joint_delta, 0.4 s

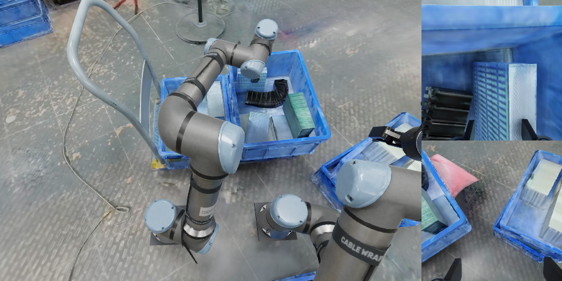R joints -106 -36 -97 -108 83 12, 93 -431 728, 43 -25 -87, -51 -86 0, 88. L joints -114 -114 -76 -65 96 -111, 616 -171 461, 28 -2 -96, 96 -5 28, 54. Camera -168 46 1261, 48 -1 -88, -4 -100 -1

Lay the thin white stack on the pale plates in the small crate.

R500500500500500500501 L500497512490500500499
